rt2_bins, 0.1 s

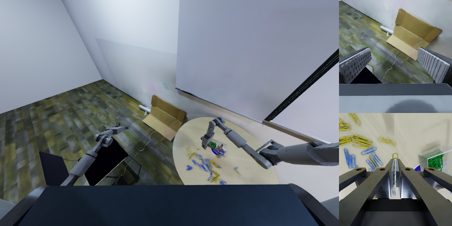R 448 -319 80, -4 -9 -100, 64 -76 5, 2. L 615 426 184, 76 -3 -65, -1 -100 3, 81. Base. Camera 59 -2 904, 71 0 -70, 0 -100 -1

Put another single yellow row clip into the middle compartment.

0 126 116 131 130 120 101 253 128 128 128 128 128 128 0 128 128 128
